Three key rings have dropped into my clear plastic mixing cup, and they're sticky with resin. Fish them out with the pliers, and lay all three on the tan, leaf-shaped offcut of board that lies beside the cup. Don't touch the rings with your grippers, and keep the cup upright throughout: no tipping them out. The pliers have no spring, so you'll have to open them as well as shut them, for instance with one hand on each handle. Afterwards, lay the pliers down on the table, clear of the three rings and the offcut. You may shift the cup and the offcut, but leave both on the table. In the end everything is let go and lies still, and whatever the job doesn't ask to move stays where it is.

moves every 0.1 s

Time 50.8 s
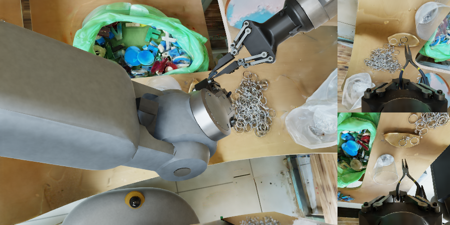C568 R558639313441570460553496416007e658539289 L568640304557570543446493584008e442552279

R492491502e492491504 L490491497
R492492502 L490491498
R491492502 L490491498
R491492503 L490491498
R491491503 L490491498
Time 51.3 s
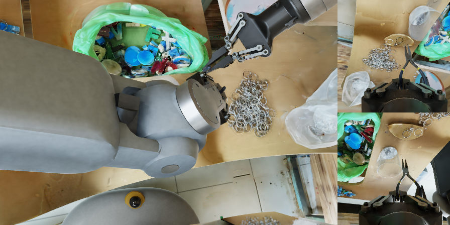C568 R553634313441570460554496416007e654536290 L563635305557570543446493584008e436549273

R491491503 L490491498
R496495502 L494494498
R500499502 L499498497
R502501501 L501501496
R502501501 L501501496
R502501501 L501501497
R502501501 L501501497
R502501501 L501501497
R501501502 L500500497
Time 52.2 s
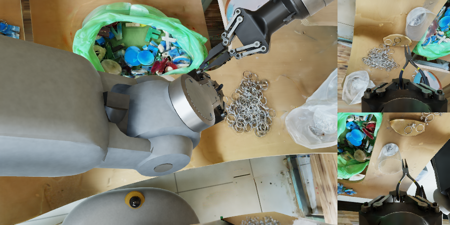C568 R551632313441570459554496416007e653535291 L561633305557570543446492584008e433548269

R501501502 L500500498
R501501502
R501500502
R501500502
R501501502
R496498502501499500494 L495498500
R490495502 L490495500500499501493
R487495502502498501494 L487496501501498501493
R487497502 L488498501
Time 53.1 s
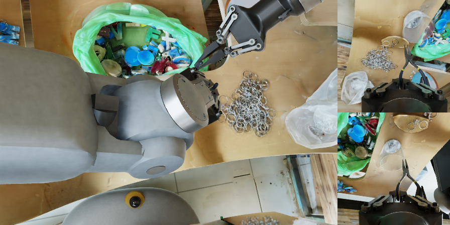C568 R548631313442570459556498417007e651534292 L557632305556570544445492583008e431547266

R487500502502498501494 L487501501500498501493
R487503502 L487504501500498501493
R488506503501498501494 L489507501
R489508503 L490509502501498500493
R492510504501498501494 L493511503
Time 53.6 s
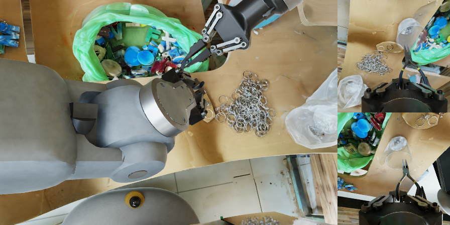C568 R542633314442570458558499419007e646536296 L552634306554570546443490582008e427548262

R495511505 L496512504500498501493
R497512506501498501494 L498513506500498501493
R498512506 L499514506501498500493
R498508504 L499509504
R498507504501499500494 L499508503500498501493
